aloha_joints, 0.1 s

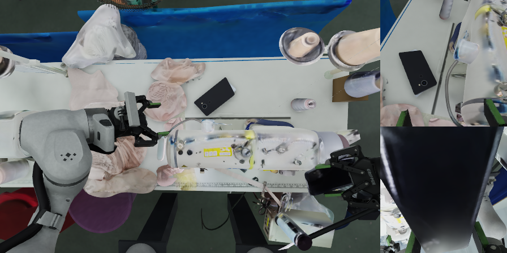R joints -1 11 -28 -102 32 72 48, 453 -320 339, -31 67 -67, -95 -28 16, 65. L joints 22 17 -21 -113 -55 118 100, 607 102 247, 7 -78 -62, -91 -30 28, 88. Camera 621 -20 909, -6 6 -100, -1 -100 -6
[0.387, 0.298, -0.369, -1.979, -0.953, 2.064, 1.747, 1.00, -0.011, 0.196, -0.483, -1.782, 0.558, 1.258, 0.833, 0.74]

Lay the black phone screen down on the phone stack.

[0.439, 0.266, -0.372, -2.038, -1.047, 2.012, 1.861, 1.00, 0.013, 0.165, -0.460, -1.814, 0.617, 1.252, 0.869, 0.28]
